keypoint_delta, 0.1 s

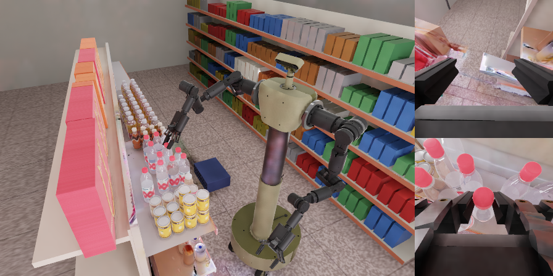R -229 874 1206, -47 79 -39, -65 -1 76, 29. L 281 1242 727, -59 68 -44, -63 -4 78, 78. Base. Camera 1096, 0 56 83, 100 0 0

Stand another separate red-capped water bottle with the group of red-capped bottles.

R501506500488499512510499486 L500500500500500500500500500 B500500500
